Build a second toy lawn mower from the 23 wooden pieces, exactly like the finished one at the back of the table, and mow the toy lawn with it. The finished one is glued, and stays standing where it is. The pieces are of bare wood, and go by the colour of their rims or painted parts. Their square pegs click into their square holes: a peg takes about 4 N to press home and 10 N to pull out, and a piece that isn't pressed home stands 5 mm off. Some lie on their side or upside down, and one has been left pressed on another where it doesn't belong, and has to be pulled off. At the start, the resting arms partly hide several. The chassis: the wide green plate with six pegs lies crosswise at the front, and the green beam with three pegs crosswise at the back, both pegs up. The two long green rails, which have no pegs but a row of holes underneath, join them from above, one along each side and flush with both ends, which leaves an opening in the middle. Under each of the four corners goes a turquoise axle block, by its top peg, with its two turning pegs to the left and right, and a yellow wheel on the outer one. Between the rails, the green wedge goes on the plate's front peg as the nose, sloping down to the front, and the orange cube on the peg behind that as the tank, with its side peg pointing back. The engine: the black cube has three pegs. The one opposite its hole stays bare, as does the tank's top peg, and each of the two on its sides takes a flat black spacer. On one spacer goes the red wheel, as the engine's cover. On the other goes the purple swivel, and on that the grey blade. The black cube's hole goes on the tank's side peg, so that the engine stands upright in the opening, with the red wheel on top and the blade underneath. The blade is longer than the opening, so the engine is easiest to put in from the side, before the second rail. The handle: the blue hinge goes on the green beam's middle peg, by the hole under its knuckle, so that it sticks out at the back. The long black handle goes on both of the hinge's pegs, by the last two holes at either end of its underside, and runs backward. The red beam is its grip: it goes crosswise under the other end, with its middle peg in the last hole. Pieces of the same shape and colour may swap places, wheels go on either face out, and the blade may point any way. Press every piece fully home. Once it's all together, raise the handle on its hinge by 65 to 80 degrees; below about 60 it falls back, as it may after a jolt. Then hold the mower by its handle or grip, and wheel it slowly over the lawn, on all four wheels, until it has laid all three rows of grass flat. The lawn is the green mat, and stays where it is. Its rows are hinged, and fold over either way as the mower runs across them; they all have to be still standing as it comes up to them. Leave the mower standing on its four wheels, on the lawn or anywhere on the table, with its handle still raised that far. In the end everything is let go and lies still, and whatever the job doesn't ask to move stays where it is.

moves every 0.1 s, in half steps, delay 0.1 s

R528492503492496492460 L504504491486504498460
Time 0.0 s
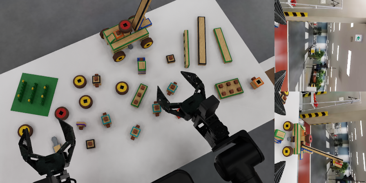C572 R521707335445516582584505555095e597687205 L425691296468490594595497532095e461691149

R558482509485494486460 L511508480472506495460
R587462516483492479460e591468546 L514502469462508494460e444474455
R597462517477490476469e595462564 L518502463456510493471e434476469
R612454523477488469486 L521498460452514494487
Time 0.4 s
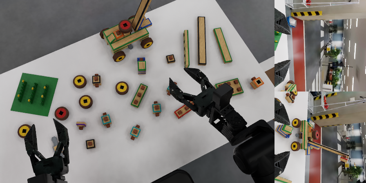C572 R535705335444536574581504559053e608683213 L427695291474518595596500527052e455689147

R619448527475488469494 L519498457448512493495
R624442530477490469500 L512490460450512495500
R626440532477490469500 L512488462448512493500
R618446530476490471500 L509486463450512493500e402496655
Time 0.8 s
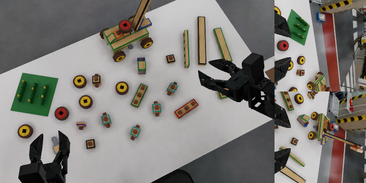C572 R558698338447562558575502566048e623672231 L432699282484553583598501518048e445690155

R611450533478490472500 L513486464448512493500e327438617
R595460524481492477500 L506498452444516494500e286394579
R583468521483494479500 L501498440437516494500e273360565
R547484510489496487500e530428526 L484494442445510496500e314374549
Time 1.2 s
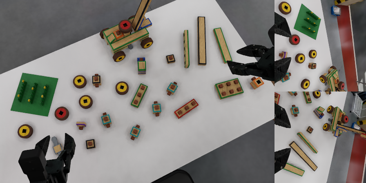C572 R577690342455577544571501571048e633655245 L439699281493565575599499511048e432686169

R519494507498500493500e514464508 L468498446455504499500e363398535
L461500457467498502500e414430519
L470500482484496504500e465466509
L494502499
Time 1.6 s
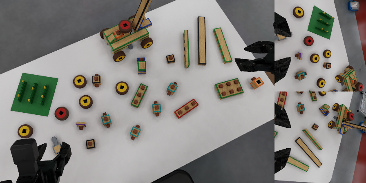C572 R579689342457579543571500571048e636649247 L435698274494579561600501509048e415674173

hold
hold
hold
R469512515501488496500
R436524531502476490500
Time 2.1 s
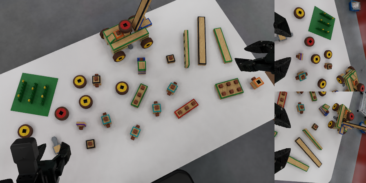C572 R577690344456579543569499573048e636645251 L435698275494579561600501509048e414674174

R406540538503460482500
R399536530502458484500
R442532524501466482500
R455538522503464480500
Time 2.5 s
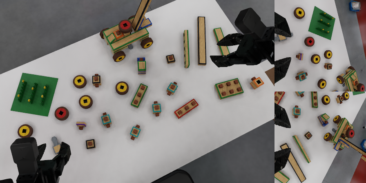C572 R559697350454583532547492588048e632636264 L435698275494579561600501510048e414674174

R449532520505464481500
R397540517504446478500e420574570
R362552508505430474500
R348564496506420470500
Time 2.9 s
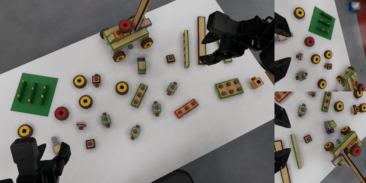C572 R545706354460590519511484598048e620641276 L435698275494579561600501510048e414674174

R358568480504418468500
R369568470504420468500
R381566457506420469500
R388566444506420469500
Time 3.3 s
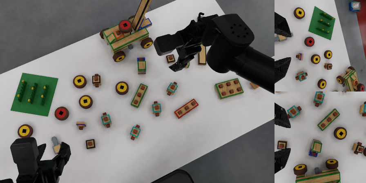C572 R520719348476597504451484586048e598647288 L435698275494579561600501510048e414674174

R403564428506424469500
R412562417506426469500
R433550417504440476500
R448542423503456482500
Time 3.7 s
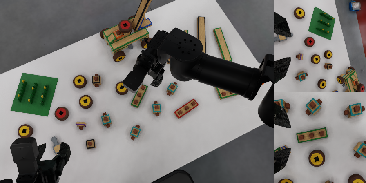C572 R503731333495600500414496551048e581650292 L435698275494579561600501510048e414674174

R474522456502478490500
R486506482501492496500
hold
R499498504
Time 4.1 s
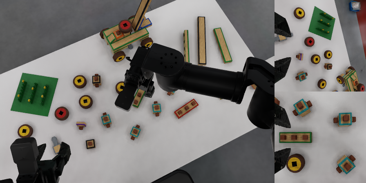C572 R499734327500600500409500542048e576651292 L435698275494579561600501510048e414674174

hold
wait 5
R502522499
R505544497500500502500
R506558493
